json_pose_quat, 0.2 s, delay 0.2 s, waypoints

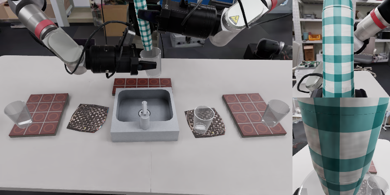R 257 37 240, -17 98 -9, 98 17 3, 66. L 259 13 396, -9 -99 14, -100 9 2, 32. Camera 811 32 600, -72 -1 -69, -2 100 0
{"right": {"position": [0.257, 0.037, 0.240], "rotation": [0.509, -0.469, -0.571, -0.441], "gripper": 0.066}, "left": {"position": [0.259, 0.013, 0.396], "rotation": [0.562, 0.445, -0.480, 0.505], "gripper": 0.032}}

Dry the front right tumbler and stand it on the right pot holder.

{"right": {"position": [0.258, 0.018, 0.238], "rotation": [0.492, -0.494, -0.549, -0.460], "gripper": 0.025}, "left": {"position": [0.269, 0.032, 0.392], "rotation": [0.442, 0.449, -0.537, 0.561], "gripper": 0.000}}
